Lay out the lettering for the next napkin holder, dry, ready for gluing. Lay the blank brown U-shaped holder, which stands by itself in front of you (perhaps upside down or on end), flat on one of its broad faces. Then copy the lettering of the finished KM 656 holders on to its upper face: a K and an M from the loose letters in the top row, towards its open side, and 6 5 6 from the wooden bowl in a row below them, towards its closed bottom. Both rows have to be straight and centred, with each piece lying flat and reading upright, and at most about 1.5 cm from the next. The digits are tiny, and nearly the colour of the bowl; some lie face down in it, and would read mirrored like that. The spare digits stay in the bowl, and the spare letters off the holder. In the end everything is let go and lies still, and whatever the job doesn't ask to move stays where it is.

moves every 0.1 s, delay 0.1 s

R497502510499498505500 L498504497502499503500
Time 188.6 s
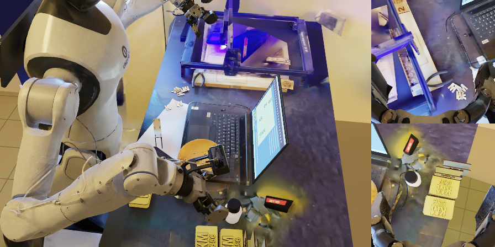C545 R520694371579560511512502401121e401690355 L524688569570560460449502414120e413690584

R493505519498496509500 L495507494503498506500
R488507537496492517500 L491514488506497511500e491476518
R483510549495489523500e536450471 L488519484508495515500e492466525
R482509553492488524500e550458481 L485524481510496518500
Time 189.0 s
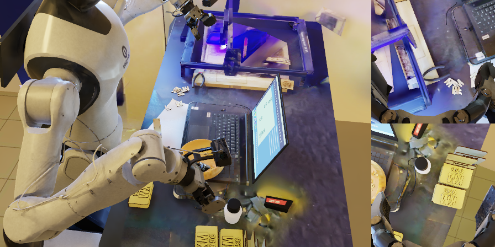C545 R515698386561578517521504402121e411681350 L521693565563572469455501411120e413684589

R481511549490490524500 L485524481509496518500
R484508554491490522500 L486522481508496517500e515460525
R480511555489491524500e568430503 L486522481508496518500e520452526
R476515556487493527500e575416515 L485524483509496519500
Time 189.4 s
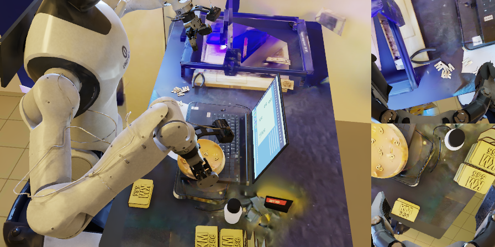C545 R508704405534593515532504405121e432664348 L516702558544588483462501407120e419669598

R471518558484494530500e583415532 L485524483508496519500
R469521556481496531500e586419550 L486523483507496518500
R470522553479498530500e582429566 L486522485507495518500e545438507
R474521547480500525500e567450573 L487522486507495518500e551431498
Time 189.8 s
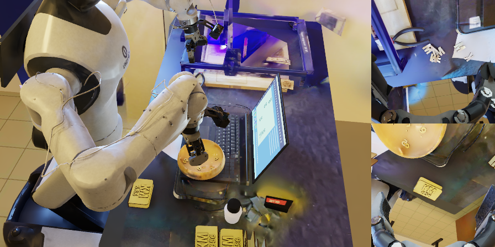C545 R497710426500600506536506407121e453647357 L510711552524597493468500405120e432652603

R479520544485501520500 L487524488507496519500
R478522546492503516500 L487525488506496519500
R476523547495504512500 L488524489506495519500e558454469
R473525547497505507500e518511543 L488525488505496513500e544471473
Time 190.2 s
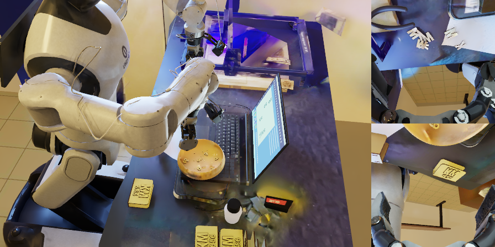C545 R487718445472596490532499405121e474638383 L504720545497600500475499403120e452630598

R473525548499506502500e513513537 L490525491505498506500
R474525546499507500500 L486526486501500503500
R471526547500507501500 L487525484
R476526541498507499500 L486524484
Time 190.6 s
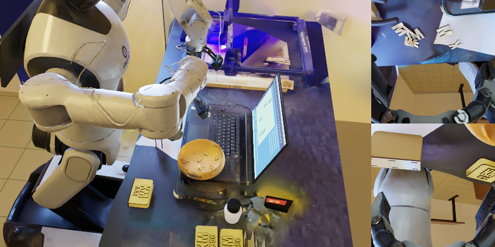C545 R474729469466594494520501402121e479640401 L500731539489599504478501402120e466625590

R478525538498507499500 L487524485
R485518527498505499500e499495535 L490517489
R490511517498503499500e498496524 L493511493
R498505507 L498505496
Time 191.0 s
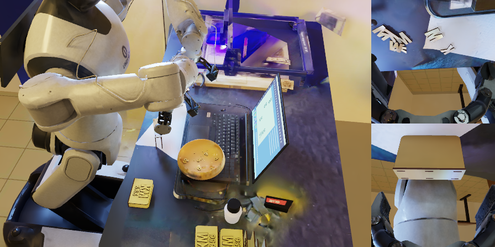C545 R468736480466594495513499401121e480637415 L496738534488599504477501403120e470627588

R500502501 L499502499
hold
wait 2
R501508501
R502515501
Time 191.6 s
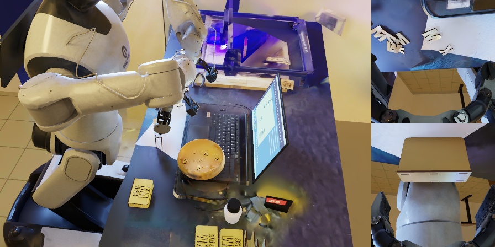C545 R468737481466594495512499401121e480637418 L495739534488599504477501403120e471628587

R501520501
R500522500e499502513
R499519500e498497515
R501515498
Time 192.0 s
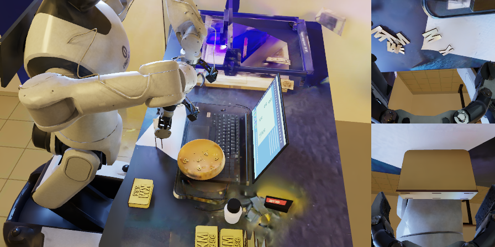C545 R468746482466594495512499401121e480639422 L495739534488599504477501403120e471628587

R501509499
R499506500
R499503501501500500470e499495505
R500501500501500500470e498494505
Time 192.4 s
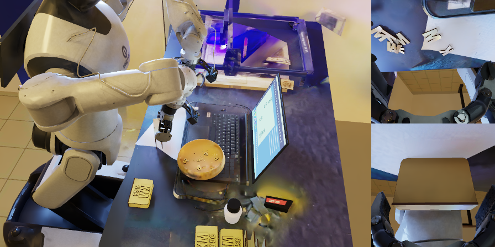C545 R468748482466594496511499401112e479639424 L495739534488599504477501403120e471628587

R501500498499500500480
R499500499499500500480
R499500500500500500480
hold
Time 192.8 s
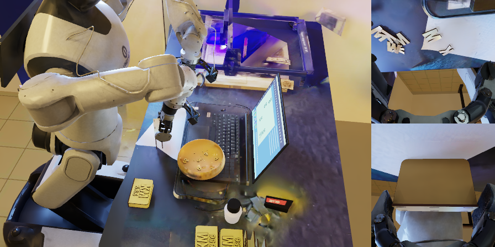C545 R468748482467594495511499401112e479638425 L495739534488599504477501403120e471628587

hold
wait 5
R500497500500498498490 L498501499500505500460
R500493500501497496490 L497502499500510499460
R499490500503489489490 L492504499500519499460
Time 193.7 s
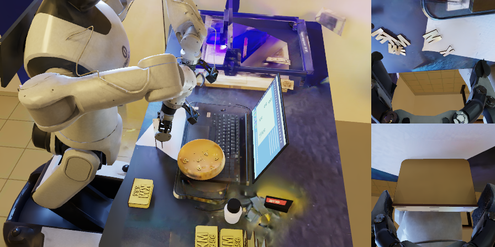C545 R468748482469595495514499401112e479636425 L496739534490599504471501404089e472627586

R499489499504483483490e494473503 L491505499500525499460
R496491498505478483490e493472503 L489506498500528500460
R496493495506475484490 L489506498500528500473
R496496492507474486490 L489506499499528500489
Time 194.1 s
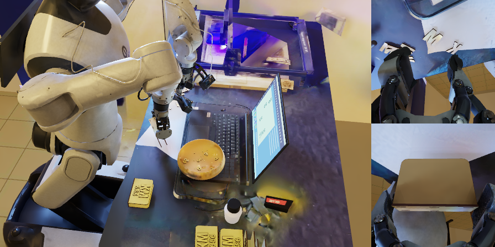C545 R468745480495600497542499409112e477627424 L492742532494600507436502423038e474625584

R496497490508474488490 L489506499499528499500
R498498486509474489490 L490507499499528499500
R498499483509474489490e500491477 L489507498499529500500
R498500481511476490490e501495471 L489507499499528500500
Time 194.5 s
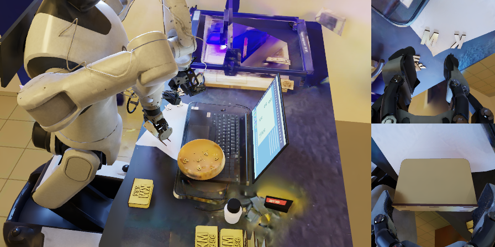C545 R468744477510599510570500429112e475621421 L489744531499600507413502451036e476623581

R495501482513477492490 L489506499499528500500
R496502481516481490490 L489506499499528500500
R498503483520484489490 L490507499499528501500e503501497
R496505483522486491490 L490507499499528501500e503502498
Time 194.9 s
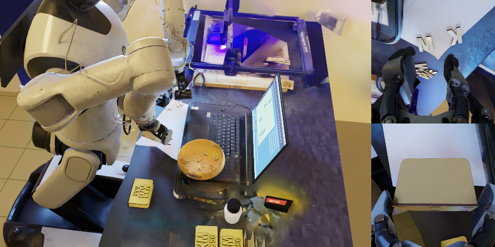C545 R467744472519589542591500458112e476621408 L485747530503600504400503497036e478622578

R496507483523488492490e505526463 L489508499498527501500
R497510483524489494490e505536461 L488508499498528502500
R497513485525490495490 L489508500499528502500
R501517486525492495490 L489508500499528501500
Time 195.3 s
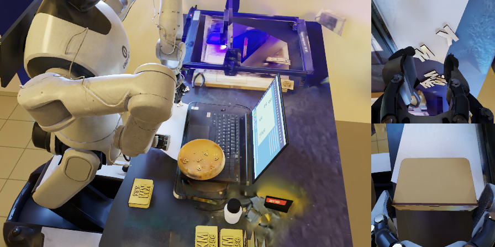C545 R466745469518568572597501475112e477630397 L482750529503600500406503533036e480622576

R500521487525492496490 L489508501499528501500
R500520490517494498490 L489508501500528502500
R500518494508497499490 L490508501500527502500
R501510499504499499490e497517492 L491509501500526502500e506503493
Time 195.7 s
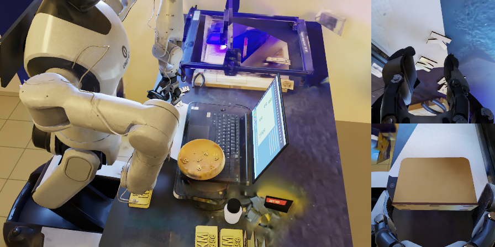C545 R466751465512542590599502486112e477648389 L479753529502600497427504568036e483621572

R500507499e497510493 L492509502500525502500e506504493
R501503501500500500514 L494506501500518502500
R501501501500500500509 L496504502501511501500
R501500501500500499507 L498502502500505501500
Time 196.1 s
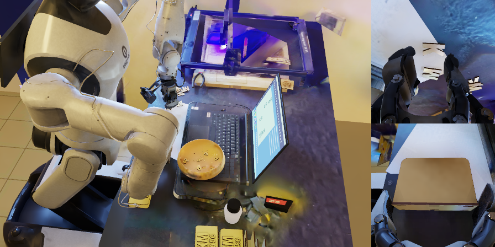C545 R466753465512541591599502486118e476652387 L476756529499600496453503588036e485622568

L498501502
L500501503
L501500502
hold
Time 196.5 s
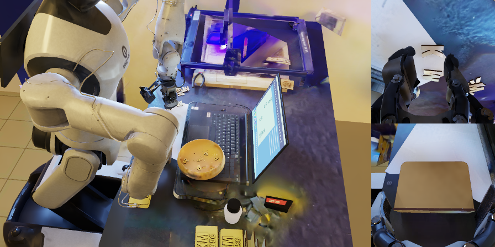C545 R466753465512540591599501486119e476652387 L476756529498600496454503589036e486622568

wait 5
L501506502501501496500
L503511503502502493500
L498510501501502496500
L498505498
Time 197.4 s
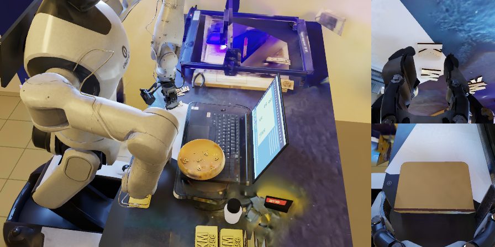C545 R466753465512540591599501486119e476652387 L477759531504600497455504589036e487624567

L500502498
L501502499
L501502499
hold
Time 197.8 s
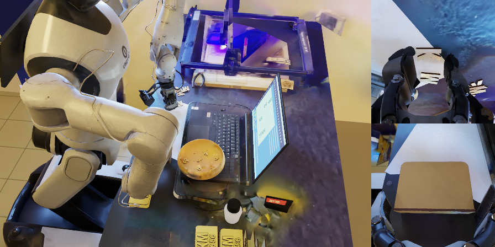C545 R466753465512540591599501486119e476652387 L477760531504600497456504589036e487626567

hold
L501500498
L501500498
hold
hold
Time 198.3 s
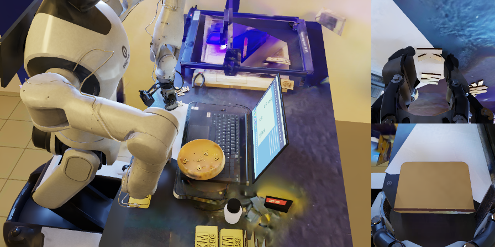C545 R466753465512540591599501486119e476651387 L477760530504600497456504590036e488626567

hold
R500490499 L500500500500500500483
R500480499 L500500500500500500483
R502463496492506502500 L500500500500500500489
R503450493484512503500 L500500500500500500491
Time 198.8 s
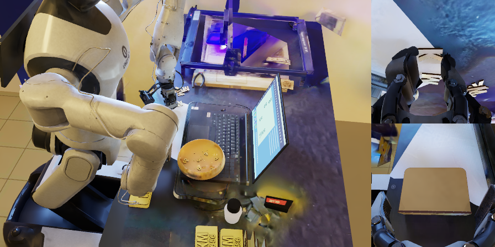C545 R466747464515545588598502482119e474640386 L477760530504600497456504590028e488625566

R513445490479516505500e475413487 L499492494500501500491
R525449486476518506500e462413489 L497485489500502501491
R541462484478516506500 L494483469500508501490
R550476483481514506500 L490484452500513501490
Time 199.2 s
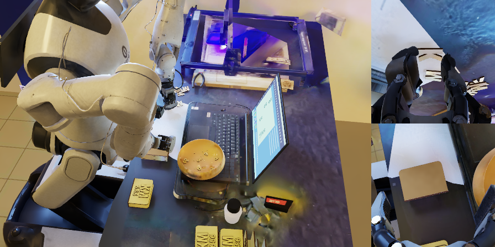C545 R473732458526571565592503460119e467616383 L476756527504600498458504591028e488624564

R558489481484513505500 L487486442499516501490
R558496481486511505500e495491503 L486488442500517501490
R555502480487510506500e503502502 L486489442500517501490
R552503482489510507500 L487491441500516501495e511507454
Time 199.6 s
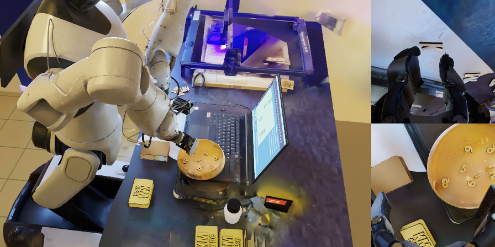C545 R494729449527587541583501444119e461604386 L471751506502600498478502598022e494624548

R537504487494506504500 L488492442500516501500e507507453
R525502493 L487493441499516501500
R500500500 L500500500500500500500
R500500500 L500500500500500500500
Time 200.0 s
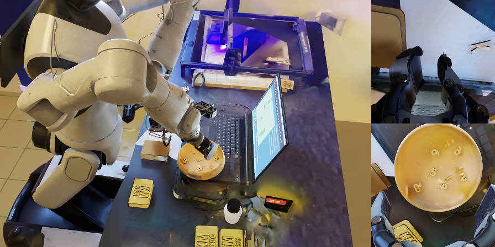C545 R506730444525591533578500438119e463606388 L467748486500600497497503600019e496626531

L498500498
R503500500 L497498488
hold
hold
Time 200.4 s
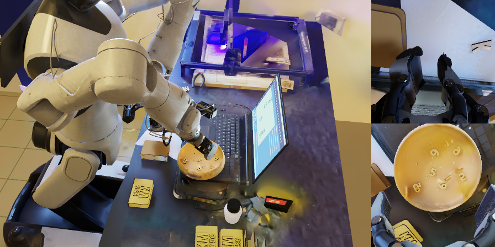C545 R507729445525591533578500438119e463606388 L467748485500600498498502600019e496626532

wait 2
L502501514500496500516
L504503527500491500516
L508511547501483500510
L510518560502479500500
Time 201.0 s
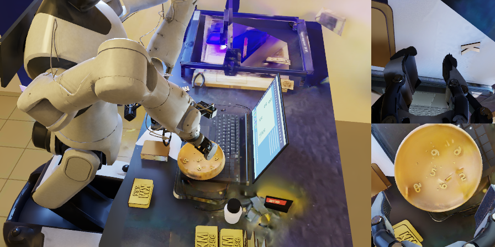C545 R506729445525591533579501438119e463606388 L468749492501600497489503599033e496627537

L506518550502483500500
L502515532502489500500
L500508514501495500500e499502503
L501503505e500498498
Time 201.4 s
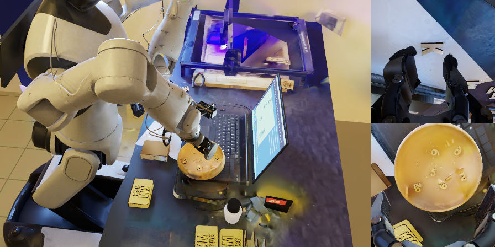C545 R506730445525591533578501438119e463606388 L471755508501600500469501595034e495629549

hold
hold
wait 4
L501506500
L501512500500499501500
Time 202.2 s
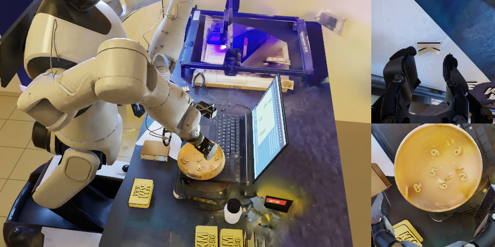C545 R506730445525591533578501438120e463606388 L471756509502600500468501595034e495629548

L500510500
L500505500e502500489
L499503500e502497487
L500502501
